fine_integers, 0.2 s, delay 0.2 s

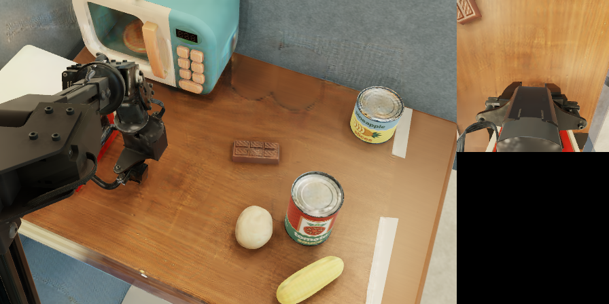R 281 108 37, 3 -1 -100, -100 -5 -3, 31. Camera 8 -147 593, 50 25 -83, 44 -90 0
28098,10786,3661,-22733,21531,-415,3097

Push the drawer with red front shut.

28004,11563,3878,-22726,21567,-273,3200
